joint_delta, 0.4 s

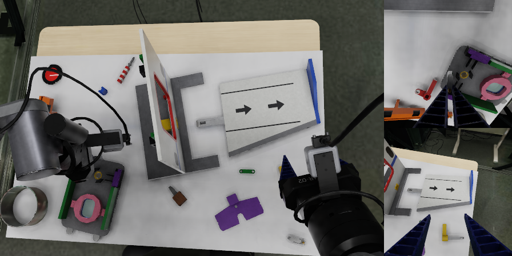R joints 8 -101 58 -138 52 39 32, 244 -319 201, 72 19 -67, 26 -97 0, 60. L joints -38 41 -62 -109 40 87 95, 247 146 72, 1 3 -100, -97 -24 -2, 10. Camera 155 -203 856, 21 13 -97, 3 -99 -13

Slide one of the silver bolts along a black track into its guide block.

R500500500500500500500501 L497548424431486463656490
